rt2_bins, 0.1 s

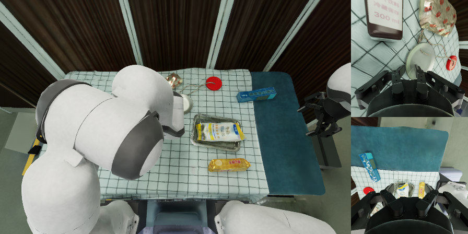R 330 -466 275, -1 17 -99, -100 -2 1, 85. L 505 12 23, 37 -35 -86, 62 -60 51, 29. Camera 80 0 865, 42 0 -91, 0 -100 -1

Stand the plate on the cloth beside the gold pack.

0 128 128 128 128 128 128 1 128 128 128 128 128 128 168
